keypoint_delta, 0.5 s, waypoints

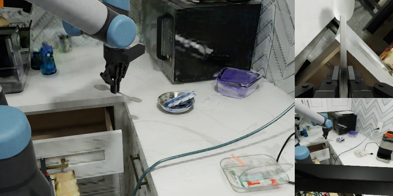R -107 442 902, -7 99 9, -52 4 -85, 7. Camera 813, 0 47 88, 100 0 0

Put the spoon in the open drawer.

R288508502485500494506500501
